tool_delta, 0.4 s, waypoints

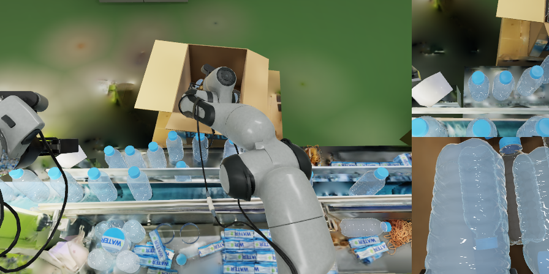R -31 1051 787, -28 87 40, 88 40 -25, 58. L -329 562 296, 0 87 50, 100 0 0, 89. Camera 1068, 0 87 49, 100 0 0

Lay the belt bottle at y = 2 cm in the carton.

R496499520500503493460
